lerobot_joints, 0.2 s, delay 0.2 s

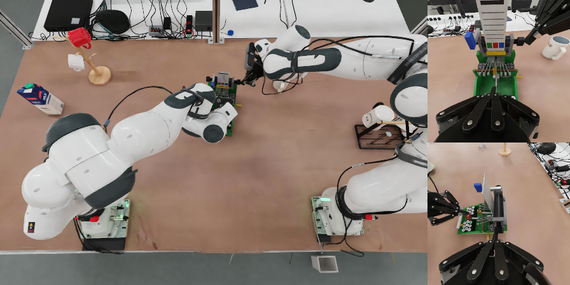R joints -5 27 39 -114 16 152 -66, 550 -117 171, 5 48 -87, 99 -13 -1, 1. L joints -93 35 39 -117 56 164 -108, 431 -2 111, 67 -9 -74, -13 -99 0, 0. Camera -88 20 1054, 35 1 -94, 0 -100 -1
{"right_j1.pos": -4.7, "right_j2.pos": 26.8, "right_j3.pos": 38.8, "right_j4.pos": -114.3, "right_j5.pos": 15.9, "right_j6.pos": 151.9, "right_j7.pos": -66.4, "right_grip.pos": 1, "left_j1.pos": -92.9, "left_j2.pos": 34.8, "left_j3.pos": 38.8, "left_j4.pos": -117.3, "left_j5.pos": 55.5, "left_j6.pos": 164.1, "left_j7.pos": -107.7, "left_grip.pos": 0}

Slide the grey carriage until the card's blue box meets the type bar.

{"right_j1.pos": -1.8, "right_j2.pos": 30.2, "right_j3.pos": 36.9, "right_j4.pos": -110.5, "right_j5.pos": 13.6, "right_j6.pos": 151.8, "right_j7.pos": -64.8, "right_grip.pos": 0, "left_j1.pos": -93.0, "left_j2.pos": 34.7, "left_j3.pos": 38.8, "left_j4.pos": -117.4, "left_j5.pos": 55.5, "left_j6.pos": 164.1, "left_j7.pos": -107.7, "left_grip.pos": 0}
